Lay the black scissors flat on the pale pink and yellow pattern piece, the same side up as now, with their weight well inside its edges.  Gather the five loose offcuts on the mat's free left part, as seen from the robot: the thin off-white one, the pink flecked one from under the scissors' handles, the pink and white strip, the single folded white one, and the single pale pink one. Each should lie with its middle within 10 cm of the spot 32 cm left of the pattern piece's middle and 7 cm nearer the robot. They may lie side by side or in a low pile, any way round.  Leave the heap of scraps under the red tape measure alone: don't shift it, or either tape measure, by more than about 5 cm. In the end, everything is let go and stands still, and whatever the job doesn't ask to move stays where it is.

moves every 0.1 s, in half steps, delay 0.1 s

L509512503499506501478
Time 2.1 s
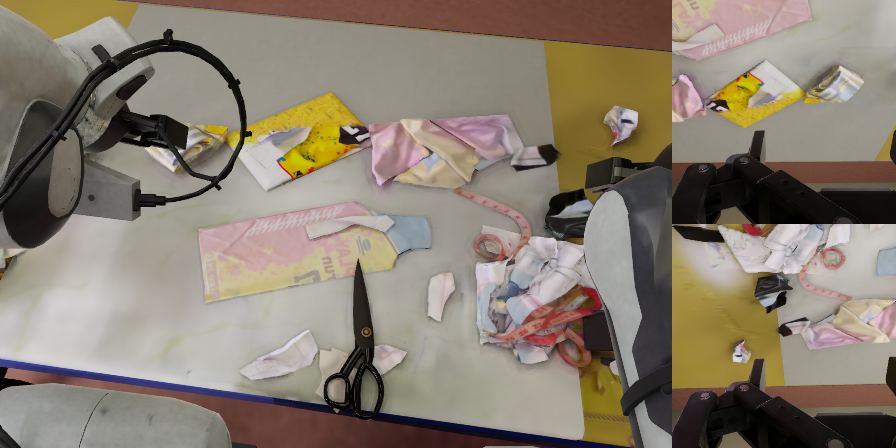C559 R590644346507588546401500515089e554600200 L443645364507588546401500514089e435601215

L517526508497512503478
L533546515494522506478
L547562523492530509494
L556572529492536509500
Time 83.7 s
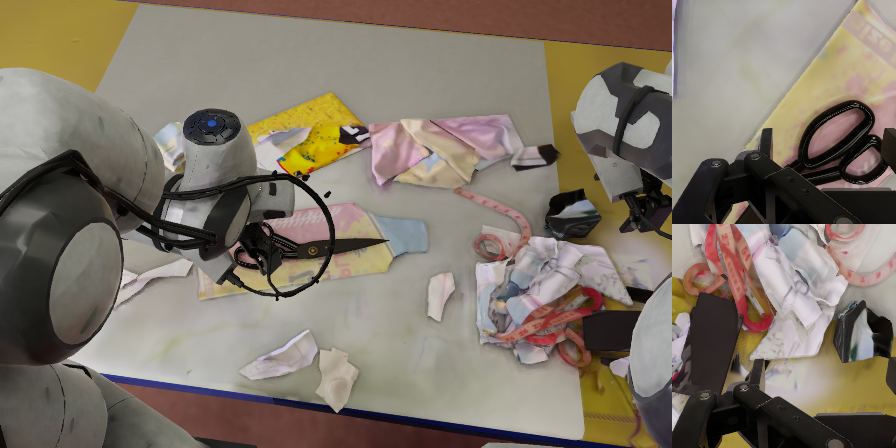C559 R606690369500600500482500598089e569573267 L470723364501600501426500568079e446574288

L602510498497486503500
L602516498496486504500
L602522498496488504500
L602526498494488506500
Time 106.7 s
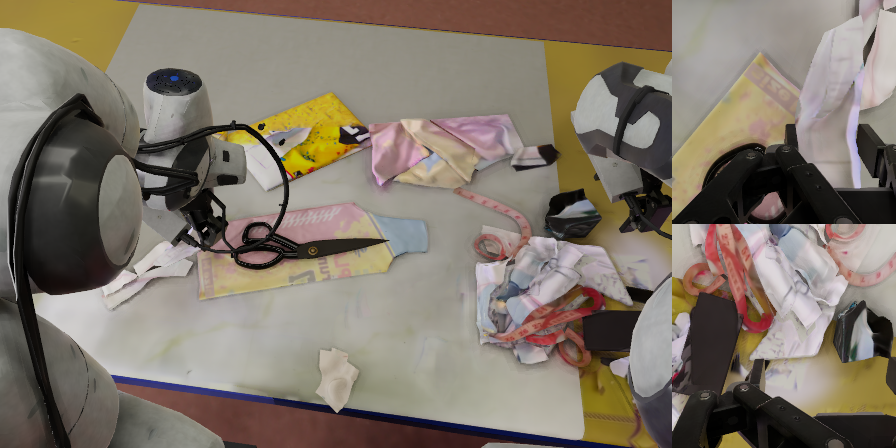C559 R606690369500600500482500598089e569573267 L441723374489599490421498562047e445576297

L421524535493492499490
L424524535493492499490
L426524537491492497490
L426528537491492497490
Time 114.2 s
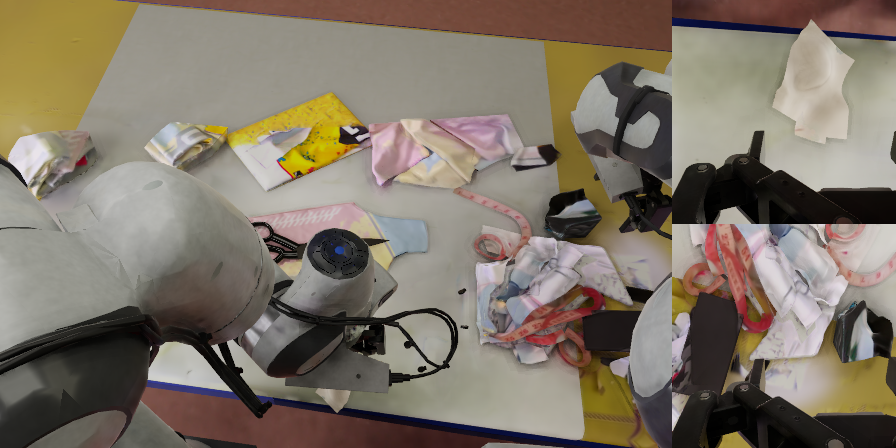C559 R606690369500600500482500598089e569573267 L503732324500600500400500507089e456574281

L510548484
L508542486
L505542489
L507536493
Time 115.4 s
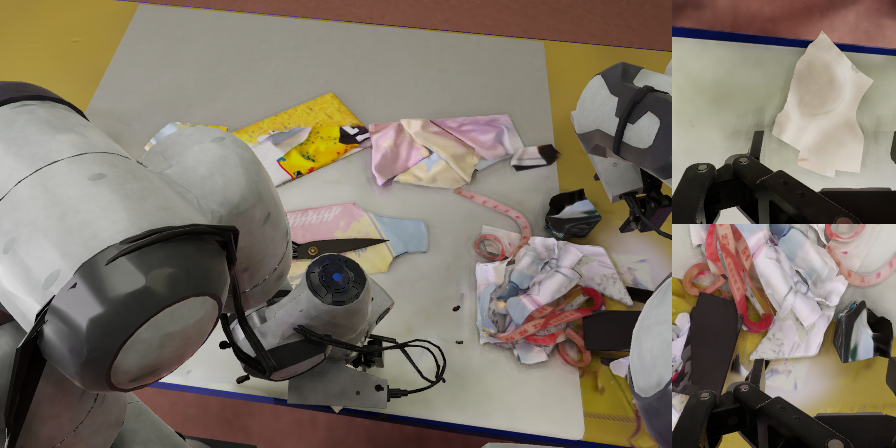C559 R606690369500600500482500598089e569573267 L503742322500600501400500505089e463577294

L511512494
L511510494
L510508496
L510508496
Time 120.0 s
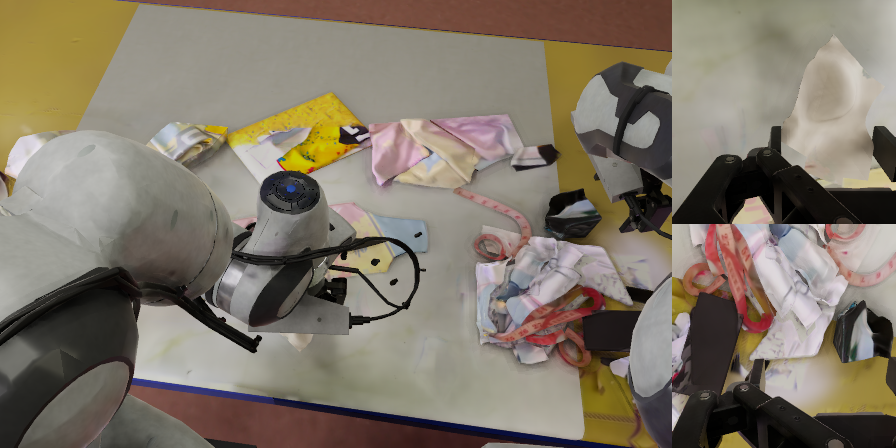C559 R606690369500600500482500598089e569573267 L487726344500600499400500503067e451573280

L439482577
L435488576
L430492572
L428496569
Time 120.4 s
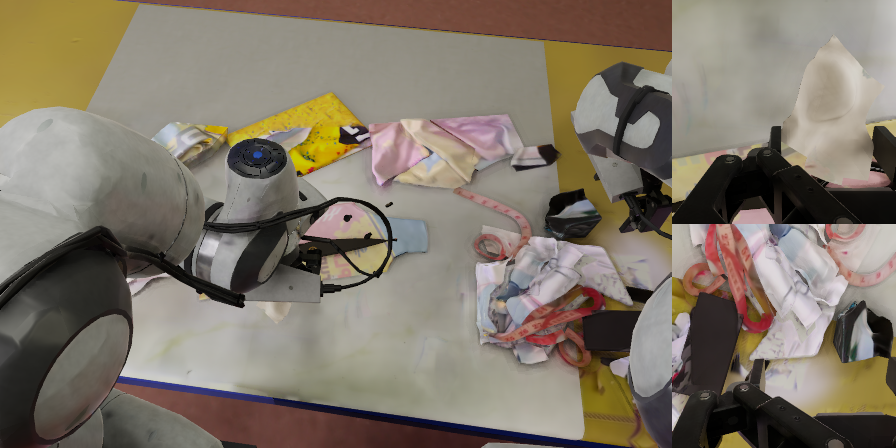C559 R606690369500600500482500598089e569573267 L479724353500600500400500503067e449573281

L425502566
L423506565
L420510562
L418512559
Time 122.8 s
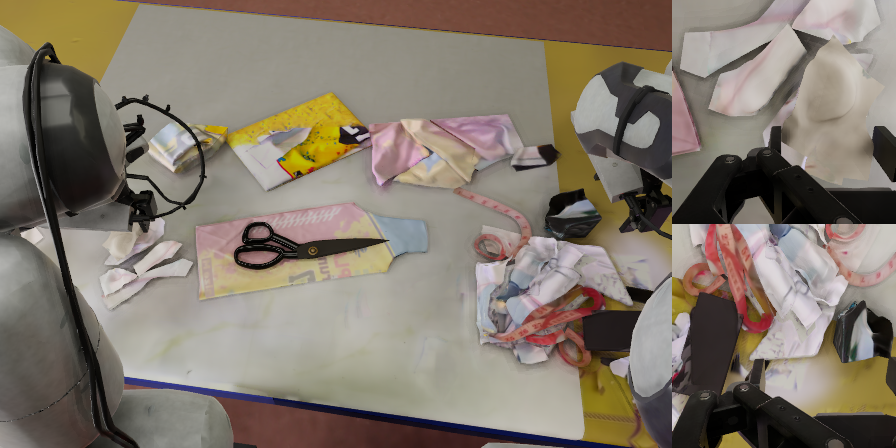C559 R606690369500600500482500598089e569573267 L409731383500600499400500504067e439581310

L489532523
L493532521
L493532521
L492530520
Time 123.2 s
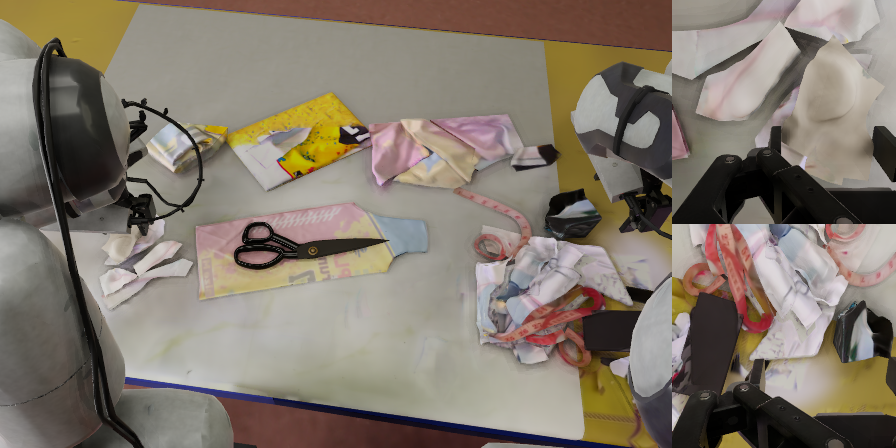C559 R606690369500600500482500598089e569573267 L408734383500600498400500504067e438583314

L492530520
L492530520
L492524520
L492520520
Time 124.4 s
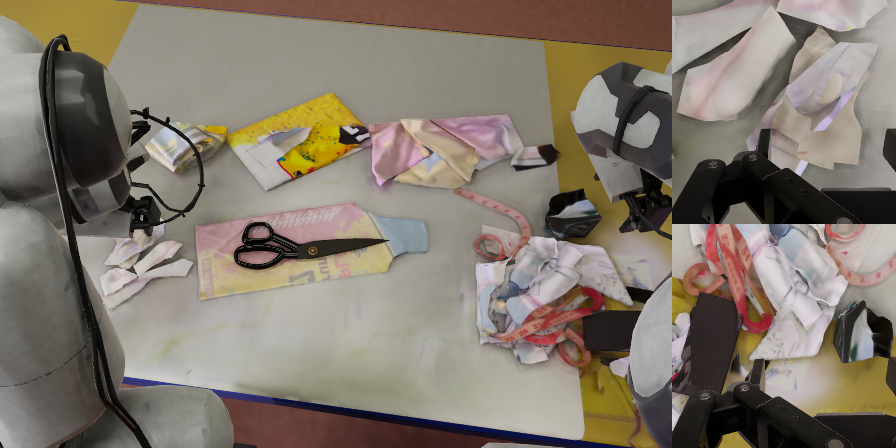C559 R606690369500600500482500598089e569573267 L407739385500600500400500504081e437585318

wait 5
L501496499
L501496499
L501496499
L501496499
L501474499
L501450499
L503408497
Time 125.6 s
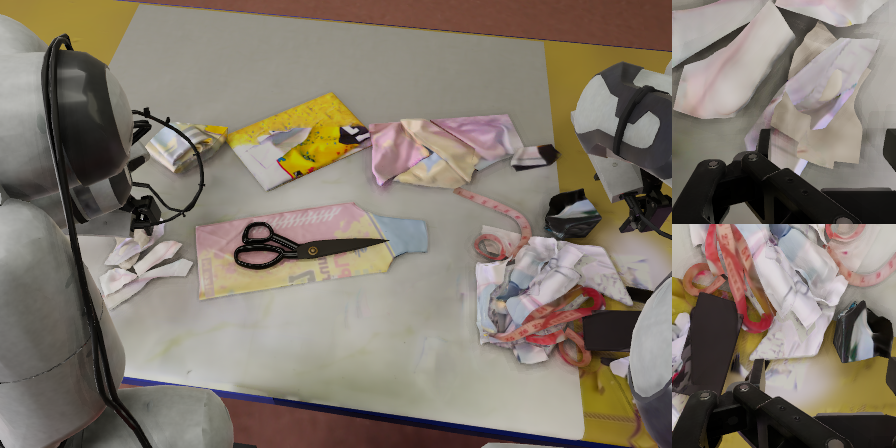C559 R606690369500600500482500598089e569573267 L406739386500600500400500504081e437585317

L503372491
L503348489
L505336486
L508336483497498500508
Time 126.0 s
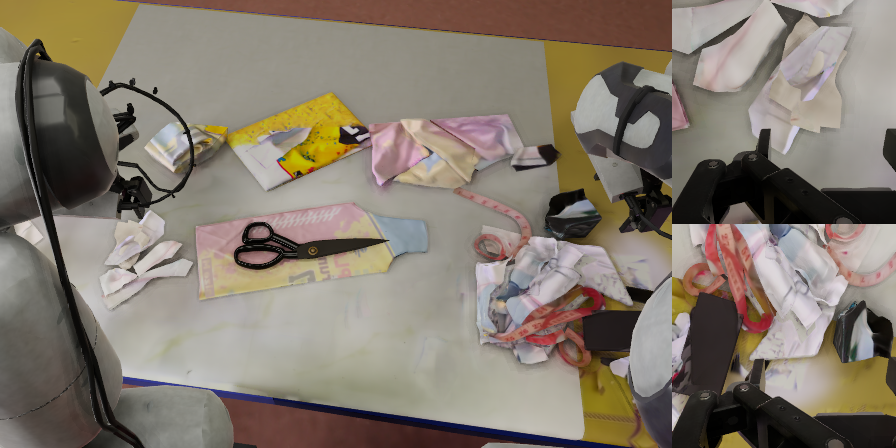C559 R606690369500600500482500598089e569573267 L406724388501600501400501506081e438580307

L510342481496498501508
L507390482497496503508
L504436484496496504500
L501476484496496504500
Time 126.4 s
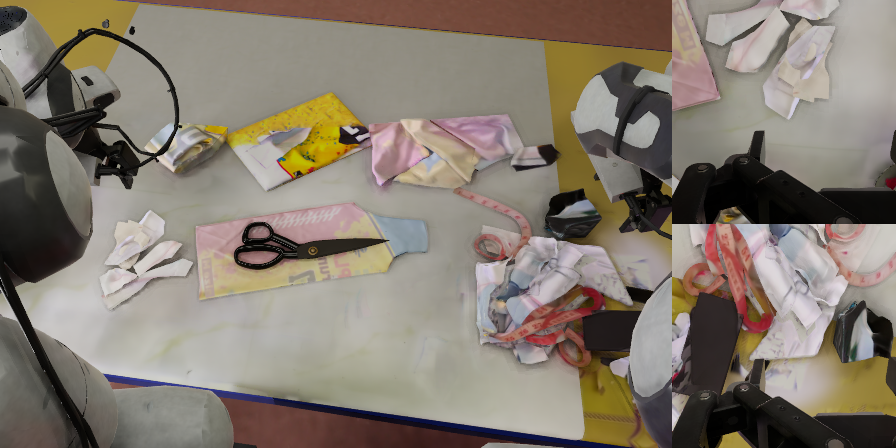C559 R606690369500600500482500598089e569573267 L407701387502600503400502506089e439575291

L500500483493496504500
L498504484493496504500
L500504486493496504500
L500502489496496504500
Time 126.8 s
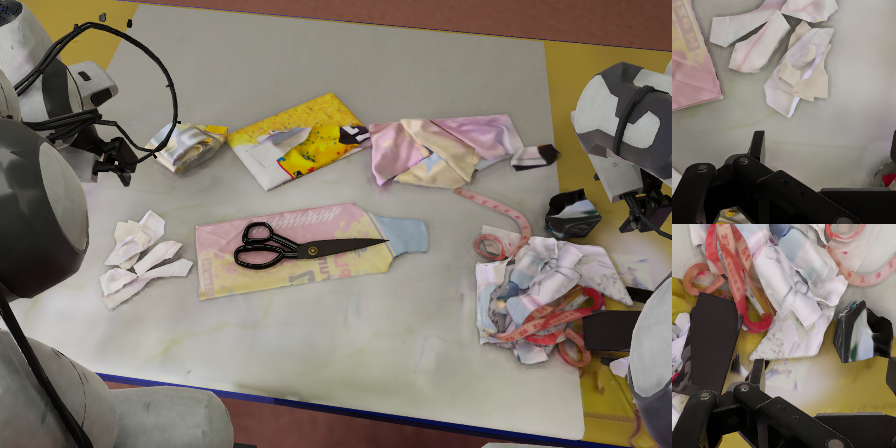C559 R606690369500600500482500598089e569573267 L407701386502600502400501506089e439574289

L500500494
hold
hold
hold
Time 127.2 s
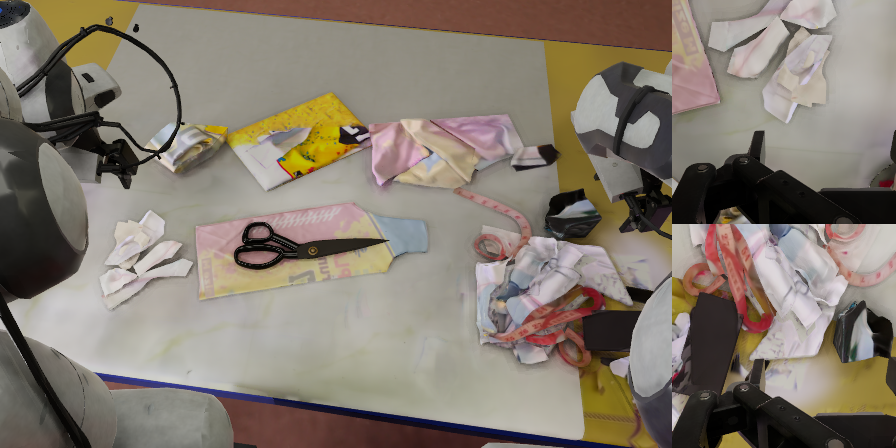C559 R606690369500600500482500598089e569573267 L407702386500600500400500504089e439574289

hold
hold
hold
hold
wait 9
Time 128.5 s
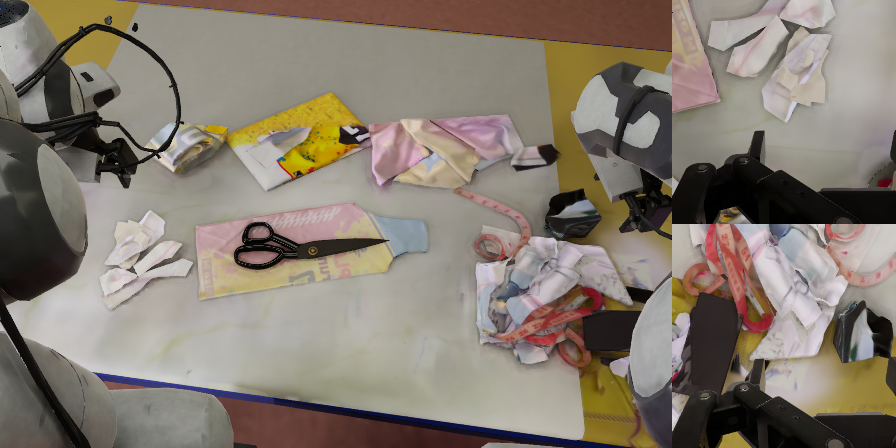C559 R606690369500600500482500598089e569573267 L407701386500600501400500504089e439574288

hold
hold
hold
hold
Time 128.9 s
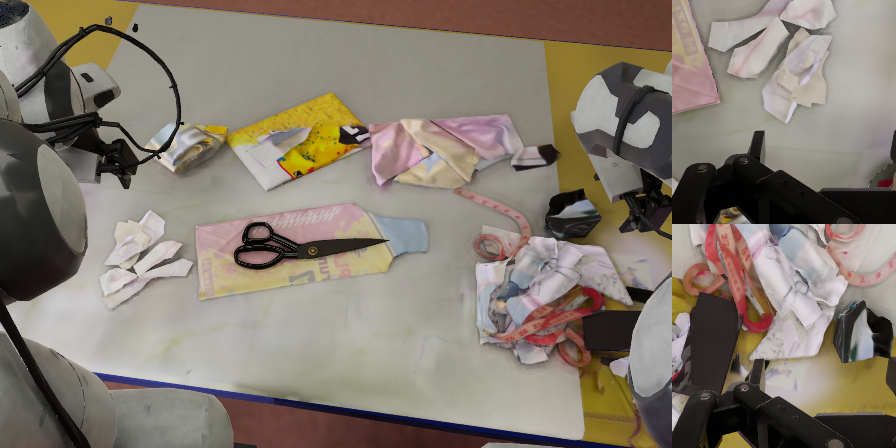C559 R606690369500600500482500598089e569573267 L407701385500600500400500504089e439574288

done
